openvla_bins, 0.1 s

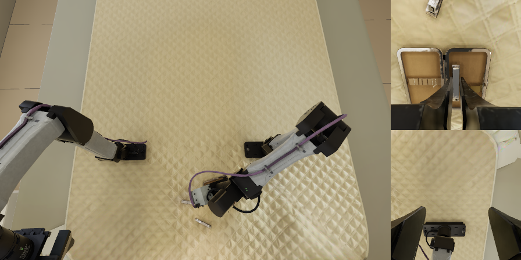R -351 281 475, -1 69 73, -100 2 -3, 87. L 83 244 788, -43 36 83, -30 -92 24, 9. Camera 852, 0 -26 -97

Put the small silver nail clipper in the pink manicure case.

128 128 128 128 128 128 255 128 128 128 129 129 128 67
